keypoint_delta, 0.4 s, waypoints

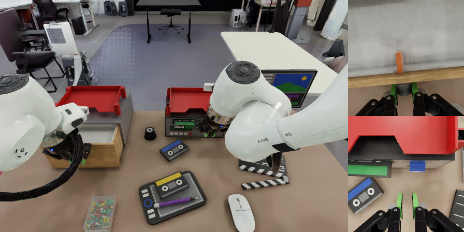R 129 505 536, -4 91 42, 100 3 3, 20. L -308 519 425, 0 97 26, 100 0 1, 25. Camera 598, 0 62 78, 100 0 0

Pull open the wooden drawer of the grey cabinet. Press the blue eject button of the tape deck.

R394512510488510507578516407 L500498446474500500524500501
